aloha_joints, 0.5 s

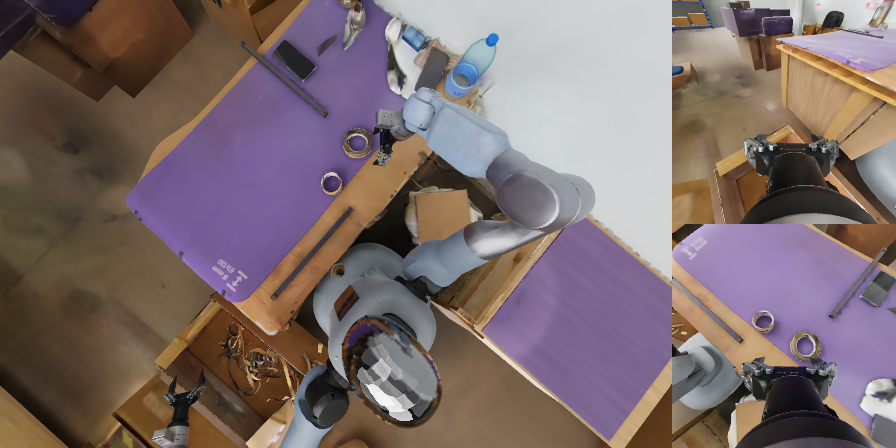R joints -59 -58 -3 109 91 -14 -46, 350 -431 784, 22 19 -96, 65 -76 -1, 103. L joints 115 -18 -72 -63 -46 -3 67, 338 643 587, 59 -41 -69, -57 -82 1, 103. Camera 229 -94 1739, 5 -6 -100, -75 -66 0
[2.002, -0.316, -1.249, -1.096, -0.812, -0.060, 1.164, 1.00, -1.028, -1.011, -0.056, 1.907, 1.587, -0.248, -0.811, 1.00]

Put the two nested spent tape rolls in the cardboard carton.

[2.002, -0.316, -1.249, -1.096, -0.812, -0.060, 1.164, 1.00, -1.019, -1.012, -0.072, 1.889, 1.573, -0.238, -0.834, 1.00]
